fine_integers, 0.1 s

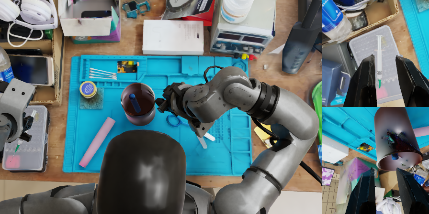R 236 3 150, 28 47 -83, -81 58 6, 25. L 170 297 129, 39 2 -92, -28 -95 -14, 23. Camera 0 -13 955, 26 2 -97, 8 -100 0
23579,262,15003,-11797,23383,4250,2472,17022,29685,12872,-29653,4662,-5961,2347

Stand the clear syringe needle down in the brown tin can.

23737,-153,15024,-11782,23335,4259,2529,17891,29921,12154,-29375,4524,-5419,2194
